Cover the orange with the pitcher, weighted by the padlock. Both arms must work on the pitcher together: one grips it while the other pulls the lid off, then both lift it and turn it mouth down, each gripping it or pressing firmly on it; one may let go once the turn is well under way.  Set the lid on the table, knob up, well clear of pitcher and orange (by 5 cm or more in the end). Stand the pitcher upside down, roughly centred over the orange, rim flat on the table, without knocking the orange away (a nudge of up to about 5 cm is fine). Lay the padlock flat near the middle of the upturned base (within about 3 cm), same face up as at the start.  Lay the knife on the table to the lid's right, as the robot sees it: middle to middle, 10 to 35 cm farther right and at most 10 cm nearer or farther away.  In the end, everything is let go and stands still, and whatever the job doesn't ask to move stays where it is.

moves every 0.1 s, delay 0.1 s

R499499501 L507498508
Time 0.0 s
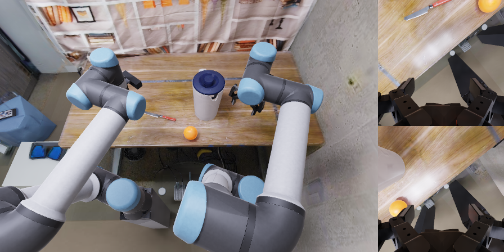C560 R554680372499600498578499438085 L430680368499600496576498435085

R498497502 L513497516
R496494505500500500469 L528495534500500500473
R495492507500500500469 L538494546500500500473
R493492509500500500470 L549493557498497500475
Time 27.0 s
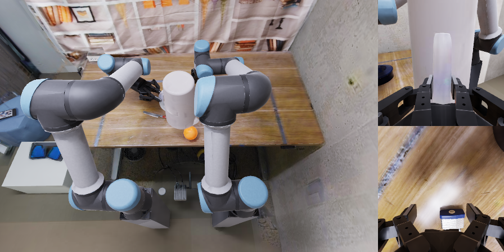C560 R511736451500600500566500425078 L461699403586521454453500412025

R484513467500497500500 L489500475
R484521468500497500500 L491500478
R488526476 L493500485
R494526488 L497500494
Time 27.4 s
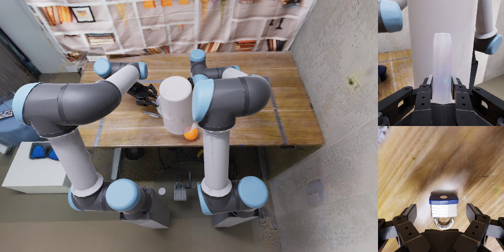C560 R507742440500600500568500427078 L458699396586521454453499412025

R497524494 L498500497
R500515499
R500509498
R500503499
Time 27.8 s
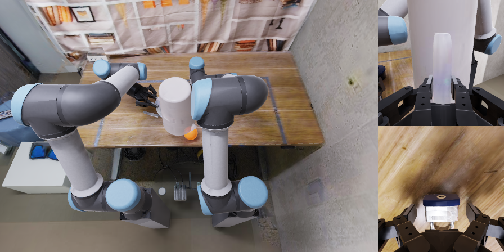C560 R505749438500600500568500427078 L458699395586521454453500412025

R500502499
hold
hold
R500501499500499500460
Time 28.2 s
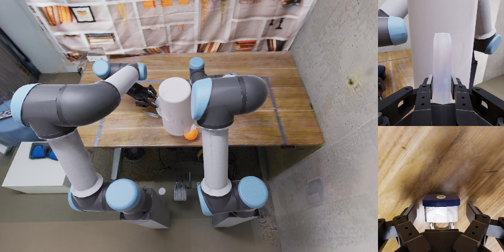C560 R505750438500600500568500427078 L458699395586521454453500412025

R500501499500499500460
R500501499500500500460
R500500500500500500460
R500500500500500500460
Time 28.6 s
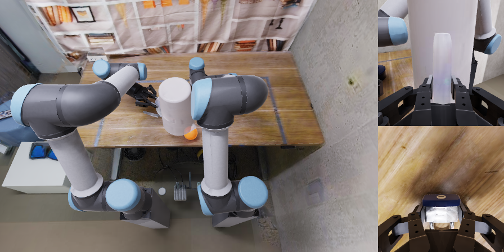C560 R505750438500600500569500427049 L458699395586521454453500412025

R500500500500500500460
R500500500500500500460
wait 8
R500493500
R500486500
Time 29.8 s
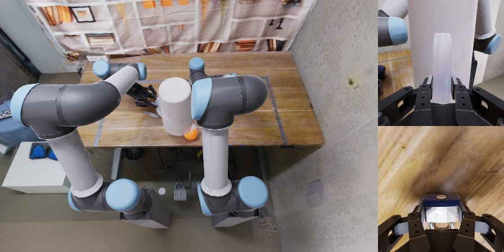C560 R505750438500600500569500427049 L457699395586521454453500412025

R499464500
R498446501
R496427500501501500490
R495421497
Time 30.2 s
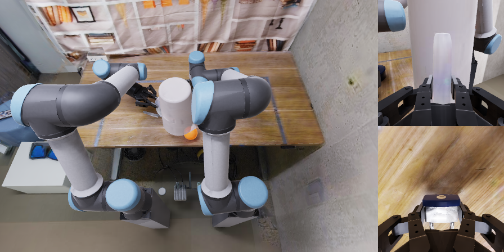C560 R505737437500600499569499427049 L457699395586521454453500412025

R495416493501502500490
R495416490
R495415489501503500490
R495415488
